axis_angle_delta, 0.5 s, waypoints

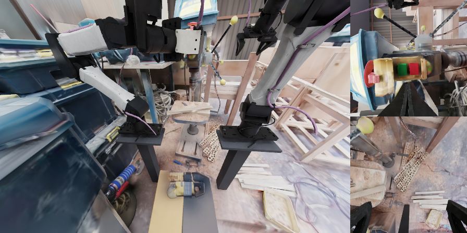R 281 -271 334, 45 3 -89, 1 -100 -2, 90. L 118 23 384, 85 -52 -7, -4 6 -100, 0. Camera -324 14 376, 81 12 -58, 11 -99 -6

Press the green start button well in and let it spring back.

left position: 1.9 -0.8 0.7; rotation: -0.71 0.23 -0.67 2.5
